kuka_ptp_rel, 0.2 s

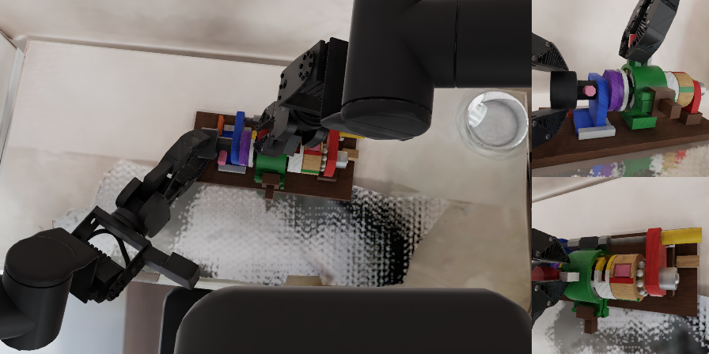R joints -96 -20 111 -106 96 -49 -2, 345 56 112, 0 34 -94, -100 3 1, 20. L joints 163 112 95 -119 -30 31 34, 341 155 64, 83 -49 -27, -31 1 -95, 44. Camera 135 36 855, 21 2 -98, 9 -100 0

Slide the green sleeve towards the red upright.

R: PTP_REL {A1 -0.16, A2 -0.96, A3 0.26, A4 -0.87, A5 0.29, A6 0.12, A7 -0.06}
R: GRIP(0.0)
L: GRIP(0.0)
